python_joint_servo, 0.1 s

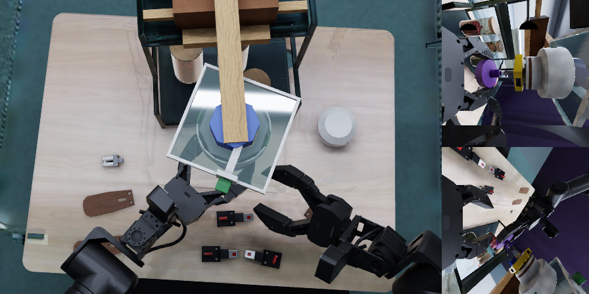R joints 19 -33 21 -99 29 -31 24, 303 -16 148, 40 85 -33, 76 -11 64, 79. L joints 17 32 -29 -102 15 -18 -5, 377 36 198, 77 -63 -10, -63 -78 0, 80. Camera 167 53 1206, 20 1 -98, 6 -100 0
right.servo_j([0.328, -0.576, 0.369, -1.723, 0.504, -0.547, 0.411])
right.gripper.move(0.079)
left.servo_j([0.305, 0.567, -0.507, -1.788, 0.257, -0.310, -0.081])
left.gripper.move(0.080)

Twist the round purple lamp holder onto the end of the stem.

right.servo_j([0.347, -0.507, 0.377, -1.687, 0.418, -0.503, 0.401])
right.gripper.move(0.080)
left.gripper.move(0.065)
